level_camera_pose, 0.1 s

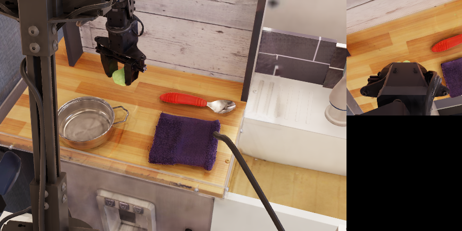R -89 533 573, -1 100 -2, 85 -1 -53, 31. Camera 587, 0 75 66, 100 0 0
R478633393499600498585499447031

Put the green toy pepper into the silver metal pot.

R471631383500600499581500442000
